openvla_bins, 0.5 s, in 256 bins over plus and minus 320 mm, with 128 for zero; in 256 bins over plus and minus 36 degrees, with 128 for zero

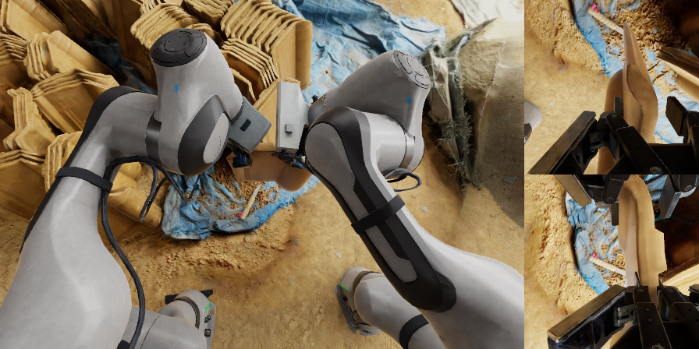R 37 -56 636, -49 25 83, 3 -95 30, 9. L -38 -57 628, 17 28 95, -13 -95 30, 48. Camera 1015, 0 -30 -95

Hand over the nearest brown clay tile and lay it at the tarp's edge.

128 128 128 128 128 128 0 127 126 121 128 128 128 140
